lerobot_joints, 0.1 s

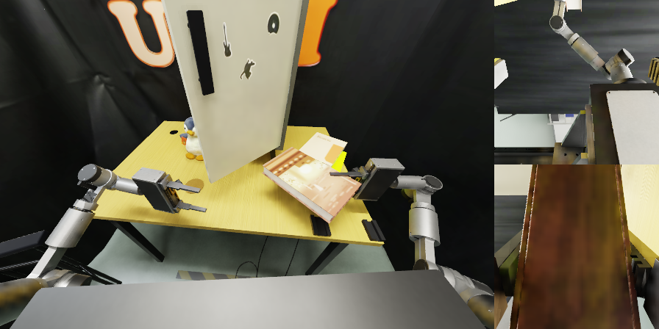R joints 128 -66 -66 -58 97 115 13, 501 -301 168, 13 99 -2, -1 -2 -100, 41. L joints -112 -71 105 -97 -113 88 -22, 426 134 179, -27 -96 -1, -1 -1 100, 92. Torso joints 487. Base. Head -2 42. Camera 142 -3 577, 74 -2 -67, -4 -100 -1
{"right_j1.pos": 128.4, "right_j2.pos": -66.3, "right_j3.pos": -66.4, "right_j4.pos": -57.7, "right_j5.pos": 96.6, "right_j6.pos": 114.8, "right_j7.pos": 12.6, "right_grip.pos": 44, "left_j1.pos": -111.6, "left_j2.pos": -71.4, "left_j3.pos": 105.4, "left_j4.pos": -97.0, "left_j5.pos": -113.2, "left_j6.pos": 87.7, "left_j7.pos": -22.1, "left_grip.pos": 100, "t1.pos": 487.0, "forward.pos": 0.0, "left.pos": 0.0, "turn_left.pos": 0.0, "pan.pos": -1.9, "tilt.pos": 41.9}

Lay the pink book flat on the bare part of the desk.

{"right_j1.pos": 128.5, "right_j2.pos": -67.3, "right_j3.pos": -67.1, "right_j4.pos": -58.6, "right_j5.pos": 96.6, "right_j6.pos": 115.5, "right_j7.pos": 13.3, "right_grip.pos": 0, "left_j1.pos": -111.7, "left_j2.pos": -71.7, "left_j3.pos": 105.7, "left_j4.pos": -97.1, "left_j5.pos": -112.8, "left_j6.pos": 87.4, "left_j7.pos": -22.3, "left_grip.pos": 100, "t1.pos": 487.0, "forward.pos": 0.0, "left.pos": 0.0, "turn_left.pos": 0.0, "pan.pos": -1.9, "tilt.pos": 41.9}
